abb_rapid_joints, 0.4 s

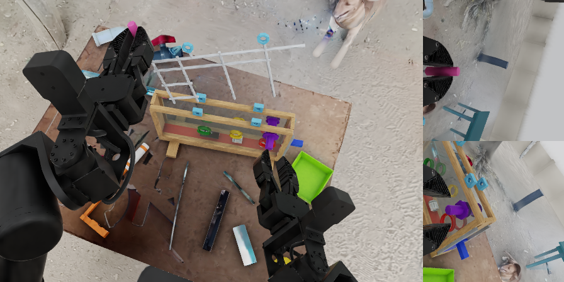R joints -4 -38 49 -124 -62 1 -41, 431 -18 160, 84 37 -40, 15 -86 -49, 36. L joints 9 12 3 -157 50 48 54, 454 259 388, 96 24 -16, 28 -92 29, 13. Camera 151 5 845, 37 15 -92, 37 -93 0
T_ROB_R: MoveAbsJ [-4.3,-37.8,48.9,-124.0,-62.3,1.1,-41.1], vmax, fine, tool0;
T_ROB_R: g_MoveTo 36.5;
T_ROB_L: MoveAbsJ [8.6,12.3,3.2,-157.5,49.5,48.0,53.9], vmax, fine, tool0;
T_ROB_L: g_MoveTo 13.1;

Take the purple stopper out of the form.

T_ROB_R: MoveAbsJ [-3.9,-37.9,48.6,-124.1,-62.7,0.7,-40.9], vmax, fine, tool0;
T_ROB_R: g_MoveTo 37.8;
T_ROB_L: MoveAbsJ [-3.5,5.0,14.9,-155.3,79.0,52.2,75.4], vmax, fine, tool0;
T_ROB_L: g_MoveTo 0.0;
